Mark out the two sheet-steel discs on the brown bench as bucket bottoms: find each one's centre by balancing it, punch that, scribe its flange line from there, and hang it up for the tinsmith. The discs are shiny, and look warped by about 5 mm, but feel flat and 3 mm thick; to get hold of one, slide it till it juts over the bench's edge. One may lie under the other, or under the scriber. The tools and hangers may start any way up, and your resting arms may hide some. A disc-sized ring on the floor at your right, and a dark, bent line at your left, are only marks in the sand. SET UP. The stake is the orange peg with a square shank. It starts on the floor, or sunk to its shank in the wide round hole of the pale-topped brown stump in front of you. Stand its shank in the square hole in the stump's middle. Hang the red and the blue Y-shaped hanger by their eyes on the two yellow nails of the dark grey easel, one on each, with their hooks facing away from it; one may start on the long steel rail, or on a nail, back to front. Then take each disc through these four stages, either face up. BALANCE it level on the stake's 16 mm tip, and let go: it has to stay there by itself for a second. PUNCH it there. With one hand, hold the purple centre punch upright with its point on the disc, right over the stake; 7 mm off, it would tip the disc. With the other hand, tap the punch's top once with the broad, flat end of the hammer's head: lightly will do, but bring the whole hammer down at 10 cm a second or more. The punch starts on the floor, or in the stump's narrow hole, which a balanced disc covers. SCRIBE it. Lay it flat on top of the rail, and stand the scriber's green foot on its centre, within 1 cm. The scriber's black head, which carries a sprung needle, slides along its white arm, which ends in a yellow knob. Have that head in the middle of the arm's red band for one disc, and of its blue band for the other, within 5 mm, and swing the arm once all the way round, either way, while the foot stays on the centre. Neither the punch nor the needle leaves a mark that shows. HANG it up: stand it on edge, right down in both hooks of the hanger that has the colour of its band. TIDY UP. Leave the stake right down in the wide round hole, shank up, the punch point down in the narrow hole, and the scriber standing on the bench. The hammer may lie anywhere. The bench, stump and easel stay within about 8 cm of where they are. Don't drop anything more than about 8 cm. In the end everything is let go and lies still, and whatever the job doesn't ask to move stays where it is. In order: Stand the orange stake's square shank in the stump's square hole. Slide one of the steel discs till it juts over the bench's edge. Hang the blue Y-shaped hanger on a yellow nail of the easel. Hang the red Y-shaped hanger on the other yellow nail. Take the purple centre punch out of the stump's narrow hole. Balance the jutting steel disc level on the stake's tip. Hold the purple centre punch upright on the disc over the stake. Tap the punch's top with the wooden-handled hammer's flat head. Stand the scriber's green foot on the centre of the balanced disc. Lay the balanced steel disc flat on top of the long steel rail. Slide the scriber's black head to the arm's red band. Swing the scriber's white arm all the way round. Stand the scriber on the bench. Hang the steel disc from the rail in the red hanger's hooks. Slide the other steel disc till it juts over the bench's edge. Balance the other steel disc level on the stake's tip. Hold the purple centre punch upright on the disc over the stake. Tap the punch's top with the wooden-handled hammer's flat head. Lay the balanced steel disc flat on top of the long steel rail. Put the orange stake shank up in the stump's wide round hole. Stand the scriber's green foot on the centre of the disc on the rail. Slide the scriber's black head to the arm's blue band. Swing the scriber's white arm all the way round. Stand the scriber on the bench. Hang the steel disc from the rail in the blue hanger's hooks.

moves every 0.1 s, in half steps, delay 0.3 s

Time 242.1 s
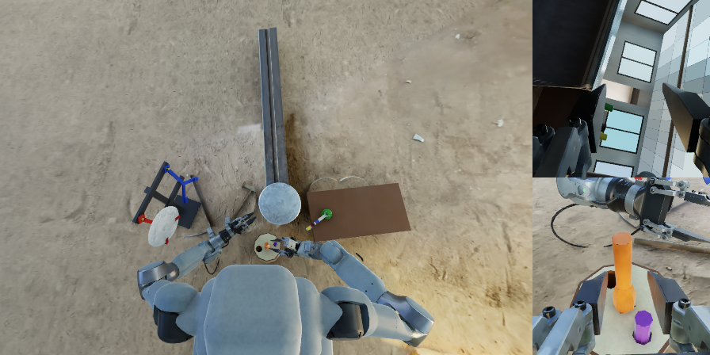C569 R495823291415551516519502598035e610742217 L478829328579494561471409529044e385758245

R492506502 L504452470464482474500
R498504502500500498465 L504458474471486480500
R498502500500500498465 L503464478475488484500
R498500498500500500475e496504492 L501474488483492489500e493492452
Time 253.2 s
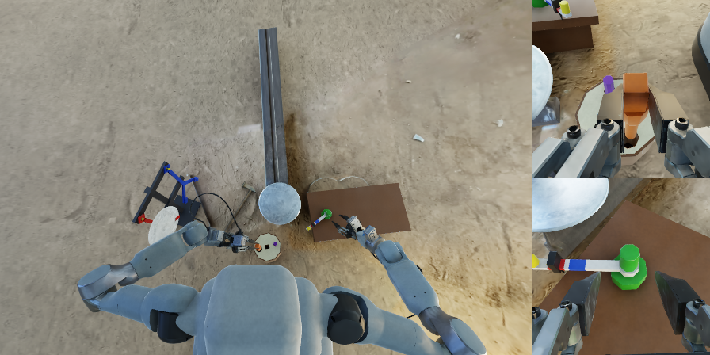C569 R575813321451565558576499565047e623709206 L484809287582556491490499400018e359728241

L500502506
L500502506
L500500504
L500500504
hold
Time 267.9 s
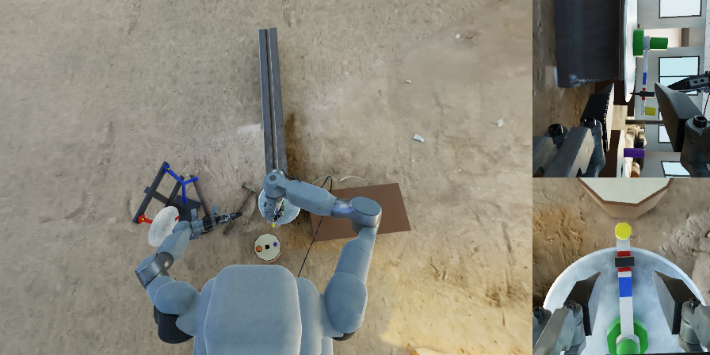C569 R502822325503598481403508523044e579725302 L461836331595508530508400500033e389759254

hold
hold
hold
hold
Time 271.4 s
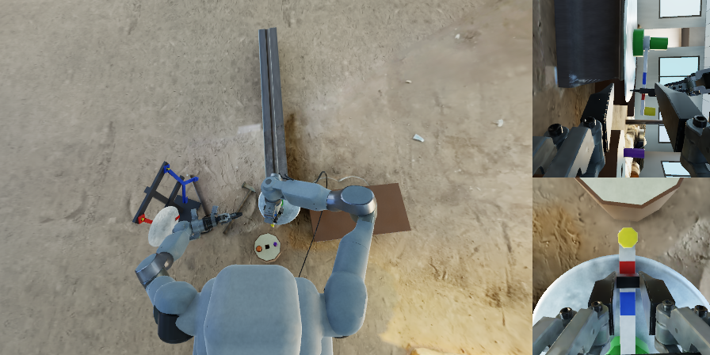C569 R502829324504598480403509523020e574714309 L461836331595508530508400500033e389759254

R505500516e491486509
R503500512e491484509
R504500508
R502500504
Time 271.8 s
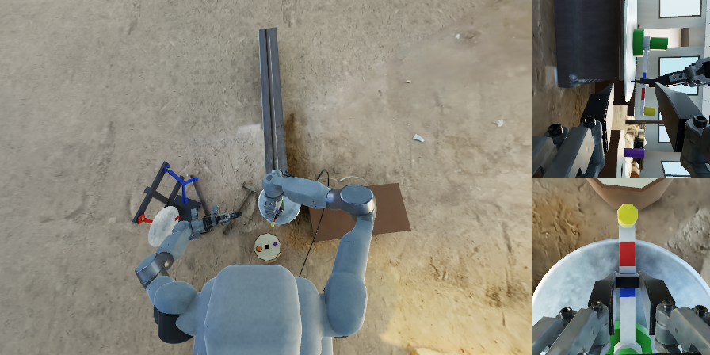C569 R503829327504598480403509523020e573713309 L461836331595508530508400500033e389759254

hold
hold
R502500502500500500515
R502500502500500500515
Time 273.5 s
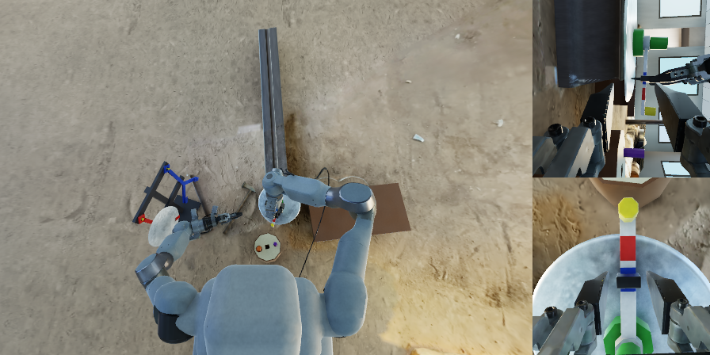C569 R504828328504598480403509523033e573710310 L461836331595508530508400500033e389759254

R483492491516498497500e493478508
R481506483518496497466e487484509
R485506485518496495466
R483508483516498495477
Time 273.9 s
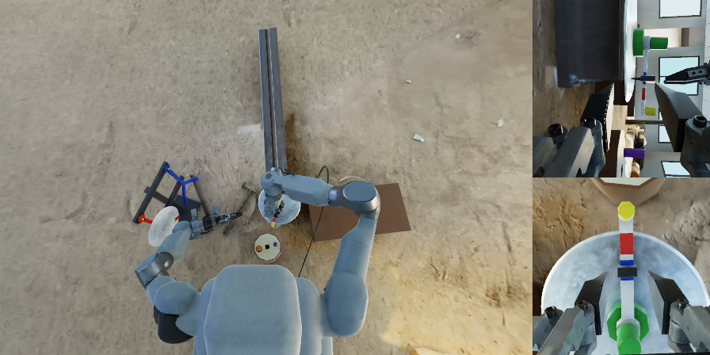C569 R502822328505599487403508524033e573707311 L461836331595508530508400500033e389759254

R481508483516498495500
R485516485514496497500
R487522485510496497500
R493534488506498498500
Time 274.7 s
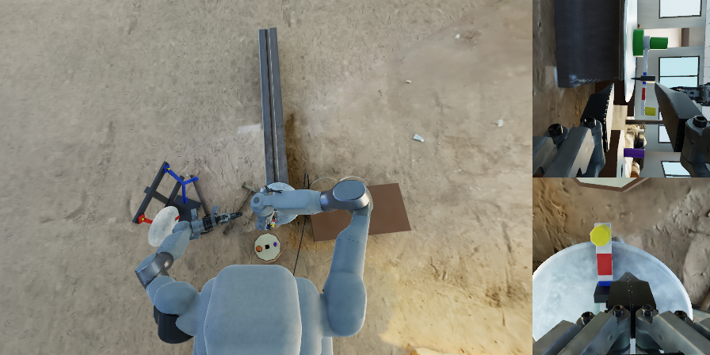C569 R497829324510599505403509523000e567708312 L461836331595508530508400500033e389759254

R502518498e505526492
R500508498
hold
hold
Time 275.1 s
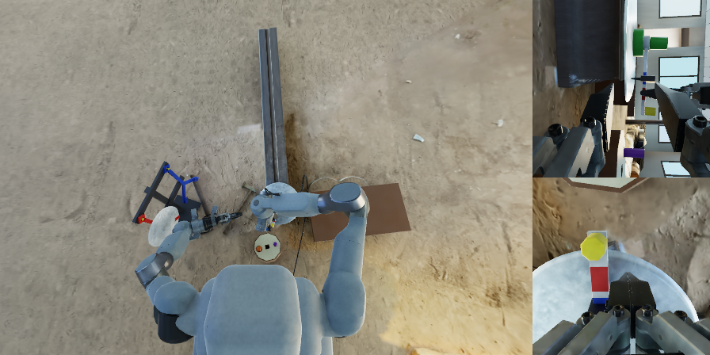C569 R497834324510599506403509523000e566712312 L461836331595508530508400500033e389759254

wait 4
R512500495
R521498491
R531498488
R533496488
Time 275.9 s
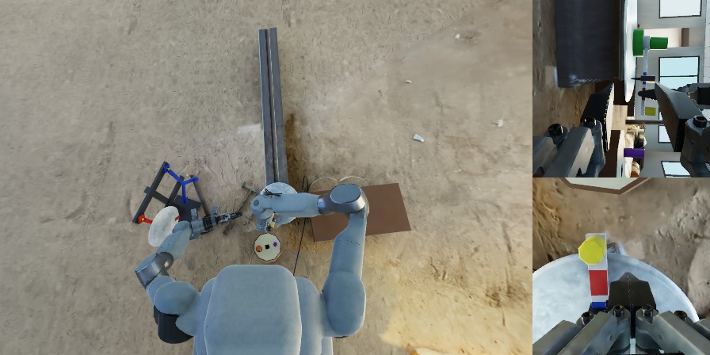C569 R497835324511599505403509523000e568713311 L461836331595508530508400500033e389759254

R550494491
R560492494
R566492504e561488474
R563490510e559490474
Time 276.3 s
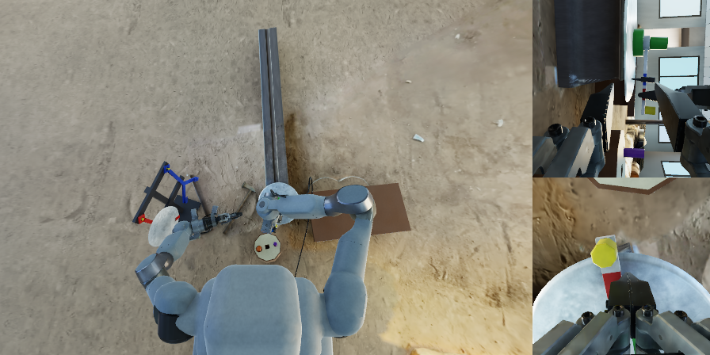C569 R505834322511599505403509523000e575712309 L461836331595508530508400500033e389759254

R559490518
R556490527
R551490543
R549492551
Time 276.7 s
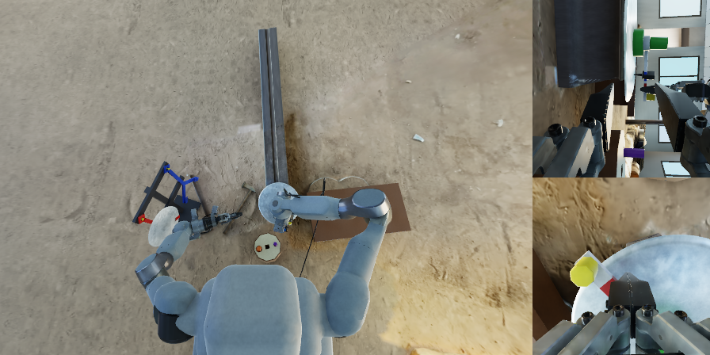C569 R517833324511599505403509523000e584710305 L461836331595508530508400500033e389759254

R542492560
R536492564
R524492569
R517492573e494504502
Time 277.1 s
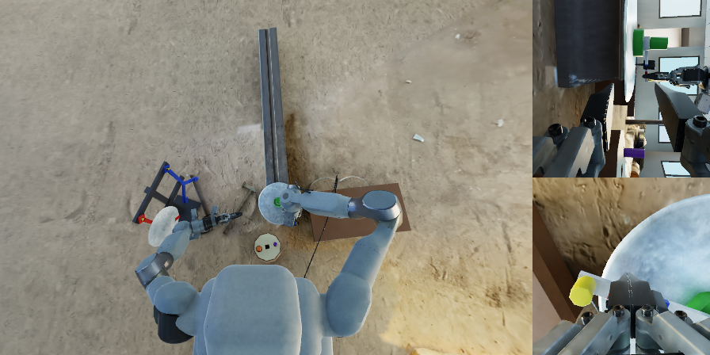C569 R528831332510599505403509522000e590706302 L461836331595508530508400500033e389759254

R505492576e485510509
R496496572
R486498569
R478498567
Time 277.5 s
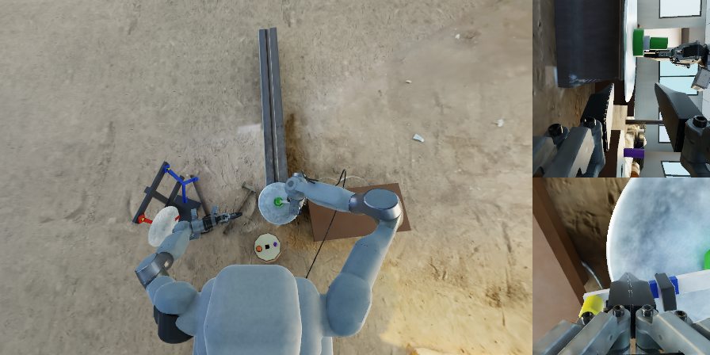C569 R532830346511599505403509522000e588706303 L461836331595508530508400500033e389759254

R468500564
R462500560
R453502551
R447502545
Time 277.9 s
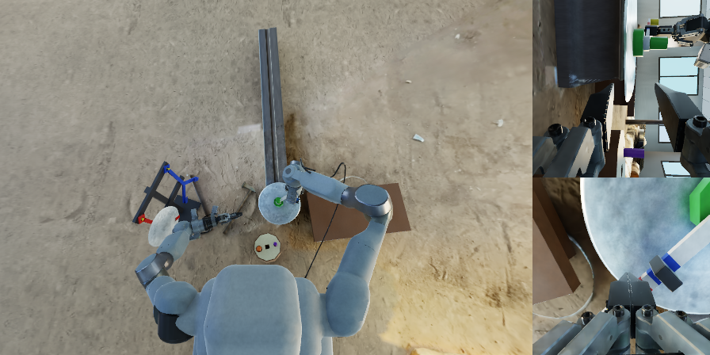C569 R528830359511599505403509522000e580707307 L461836331595508530508400500033e389759254

R442504536
R438504530e442530510
R435506518e446532505
R430508508
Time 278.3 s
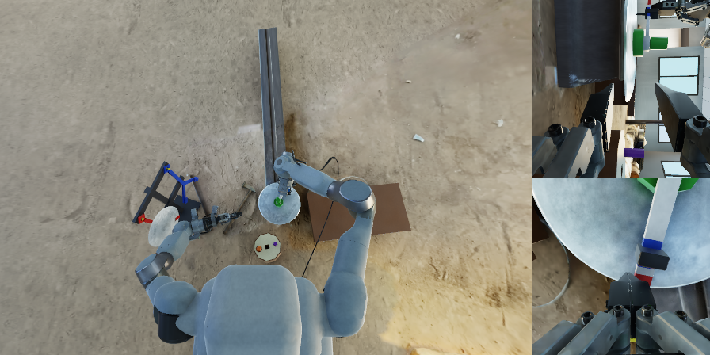C569 R517830367511599505403509523000e568710311 L461836331595508530508400500033e389759254

R430508496
R431508490
R435508478
R438508470e472526496
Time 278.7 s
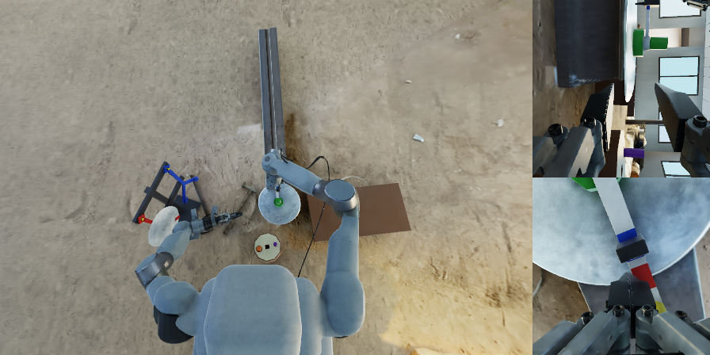C569 R506831370511599505403509523000e559715313 L461836331595508530508400500033e389759254

R443508459e482526493
R441510448
R448508441
R456506439
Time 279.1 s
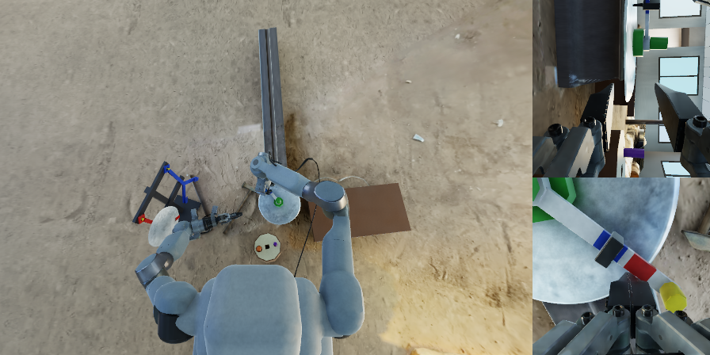C569 R493833365511599506403510524000e551718313 L461836331595508530508400500033e389759254

R468506434
R476506429
R489506427
R497504424
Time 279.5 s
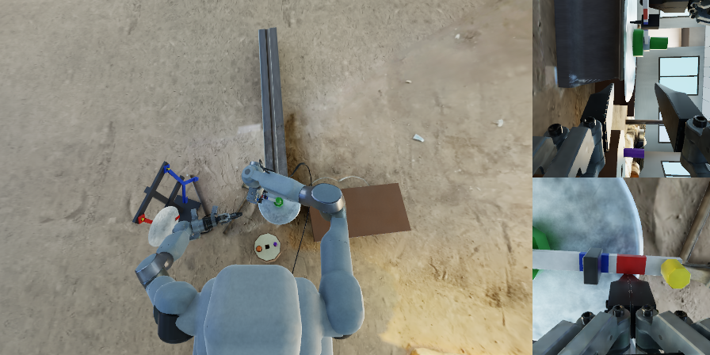C569 R485834354511599506403509524000e551721312 L461836331595508530508400500033e389759254

R509504425
R516502427
R526502432
R532500434
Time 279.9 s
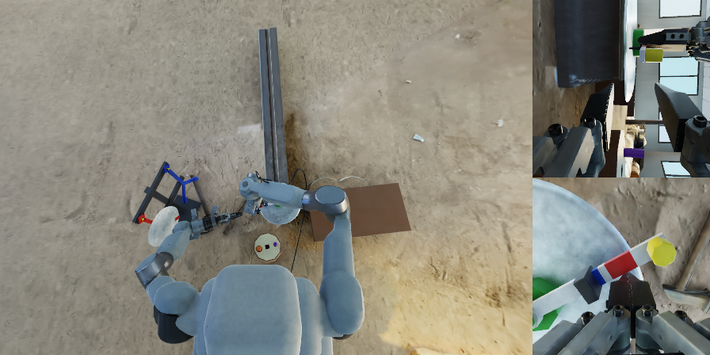C569 R485835342511599506403509524000e555722311 L461836331595508530508400500033e389759254

R542498441
R547498447
R553496457
R556494464
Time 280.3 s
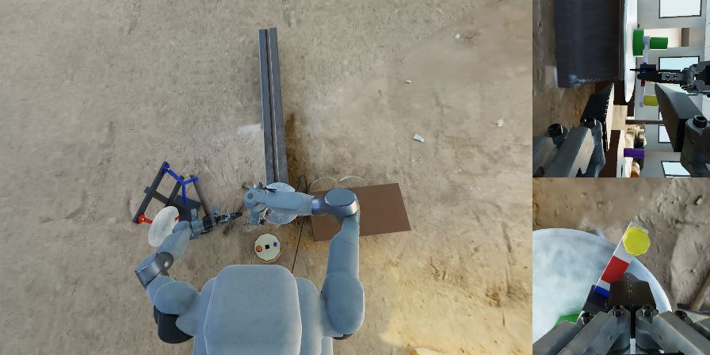C569 R492835329511599506403509524000e565722309 L461836331595508530508400500033e389759254

R555494479
R547494489
R540494494e532474496
R520494495e514476501
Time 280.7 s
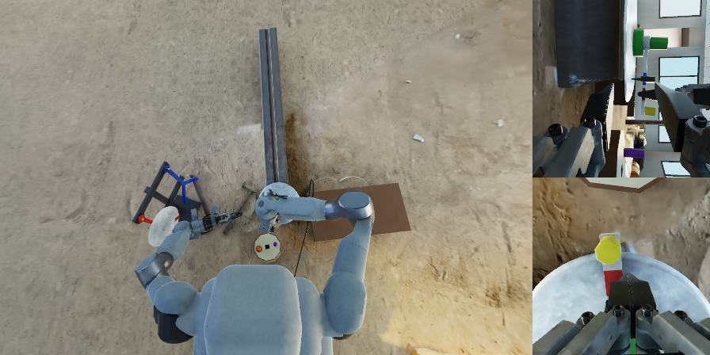C569 R502835323511599505403509524000e574720306 L461836331595508530508400500033e389759254

R516494499
R516496501
R520498503
R516498501
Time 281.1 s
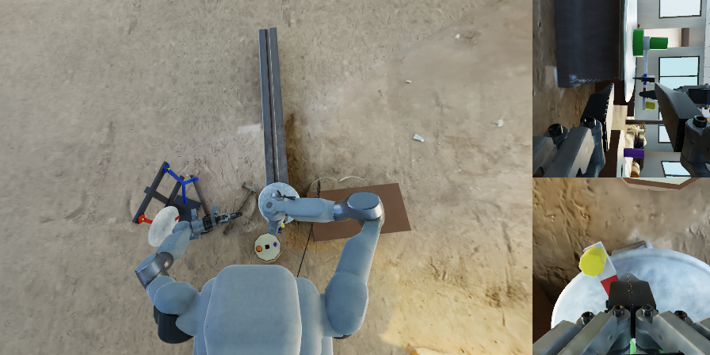C569 R509834322511599505403509523000e581717304 L461836331595508530508400500033e389759254

R508496502
R506496502
R508496503
R510498503
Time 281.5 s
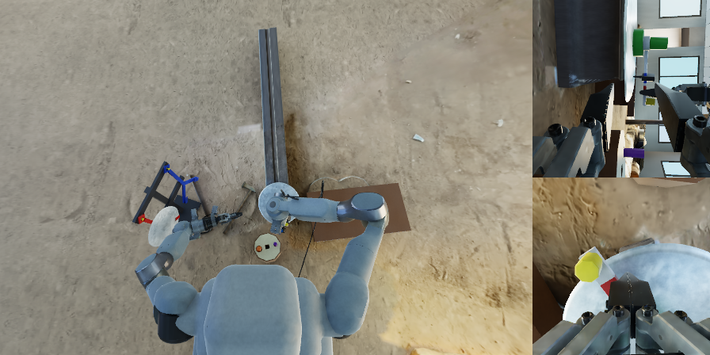C569 R513834322511599505403509523000e583716303 L461836331595508530508400500033e389759254

R510498503
R506498502e502486504
Re498486504
hold
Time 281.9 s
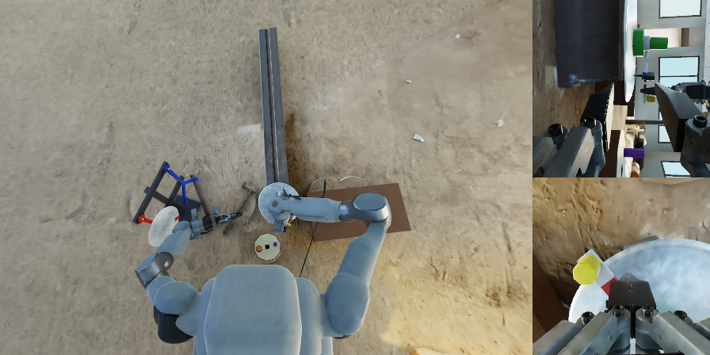C569 R515833323511599505403509523000e585714303 L461836331595508530508400500033e389759254

R496498498
R496498498
R496498498
hold
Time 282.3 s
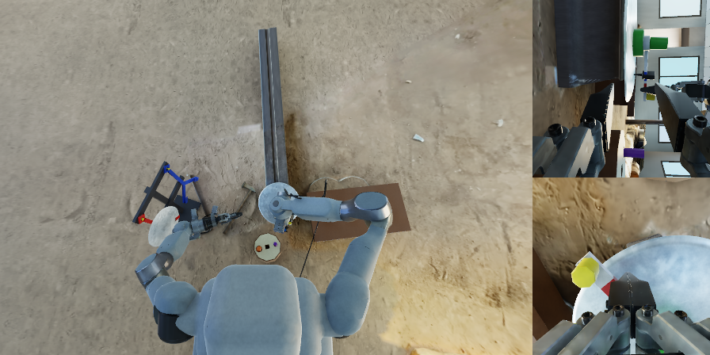C569 R516833323511599505403509523000e585713303 L461836331595508530508400500033e389759254

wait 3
R500490500
R500478500
R500454504
R498436508502502500500
R486430531504504500500
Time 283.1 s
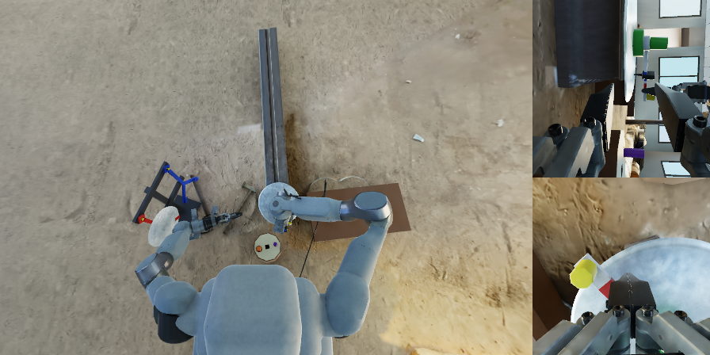C569 R515831322510599505403509523000e585711304 L461836331595508530508400500033e389759254

R477434546504506500500
R466442570504510502540
R463450584504512502540
R469458580504510500540e458464529
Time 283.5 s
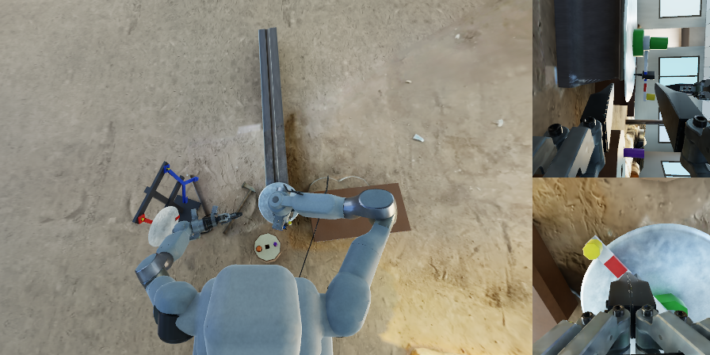C569 R514820325511599505404509525000e586707305 L461836331595508530508400500033e389759254

R474466566504508500522e460460527
R487478549504506498509
R494486532
R501494514
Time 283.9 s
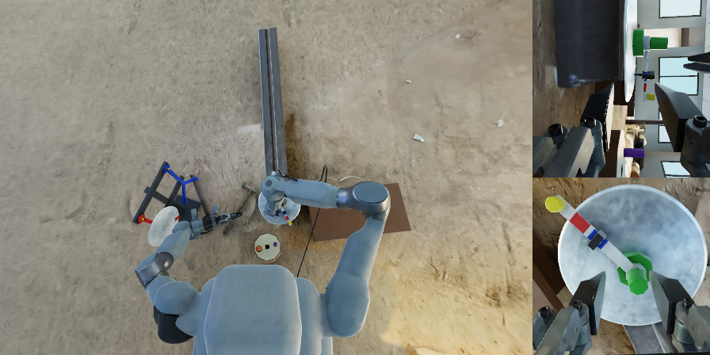C569 R506811338510599506405508531042e579702309 L461836331595508530508400500033e389759254

R502496508e498488502
Re498490502
R502500504
hold
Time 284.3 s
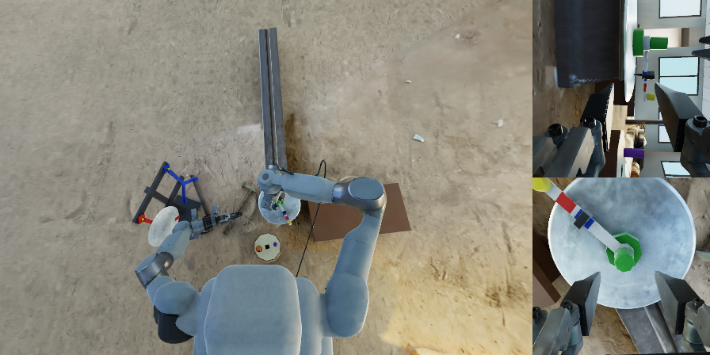C569 R505809343511599507406508533047e576699311 L461836331595508530508400500033e389759254

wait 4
R502510502500502500491
R502520502502502500491
R506544504502500500493
R508562503
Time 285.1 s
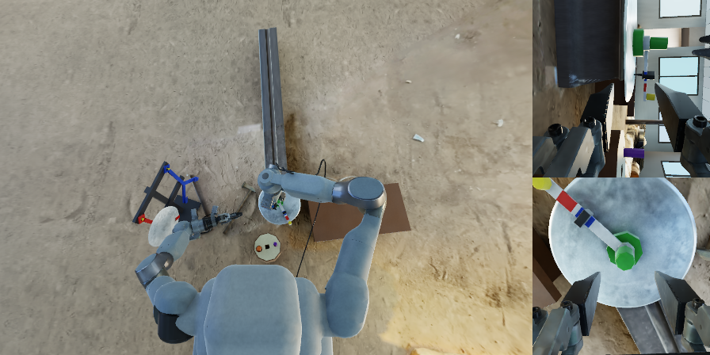C569 R505809344511599507406508534045e575699311 L461836331595508530508400500033e389759254

R512564501e488522501
R510556501e488520501
R508542502
R506536500
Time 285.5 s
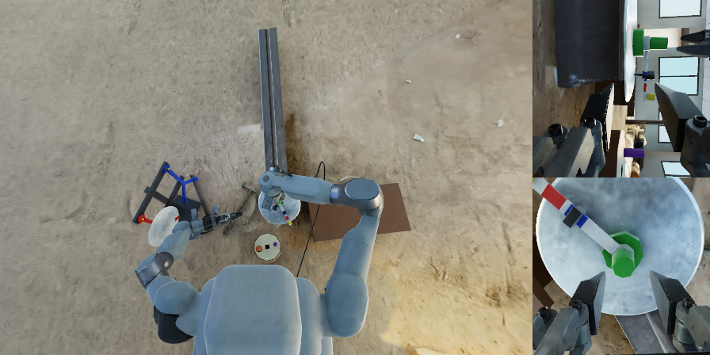C569 R506819345511599509406507534039e574702311 L461836331595508530508400500033e389759254

R502524500
R502516500
R502506500500500500461
R502504498500500500461
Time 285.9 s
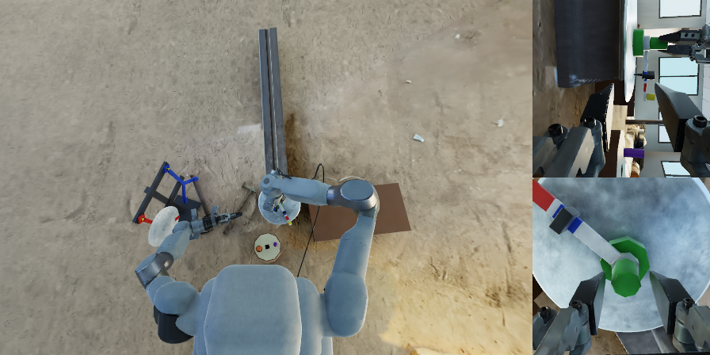C569 R507826345511599508406508534039e572705311 L461836331595508530508400500033e389759254

R500502498500500500473
R500502498500500500477
R500502498500500500477
R500502498500500500477
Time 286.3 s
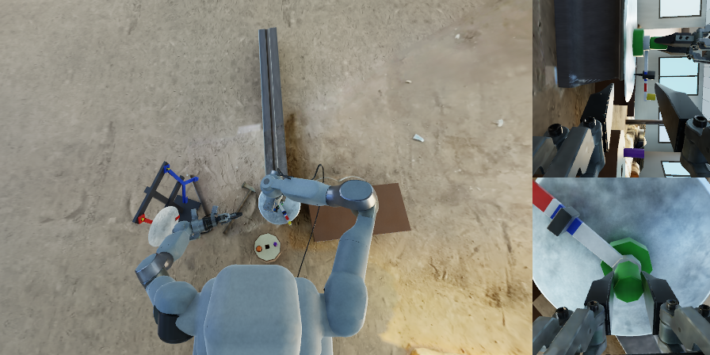C569 R507826346511599508406508534023e572706311 L461836331595508530508400500033e389759254

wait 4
R498488498
R498476498
R506450496
R514430497500502502490
R556446495500510506490 L510502501e497494512
R594470492501516510490 L520504505e501496516
R625488486499520510490 L549512509
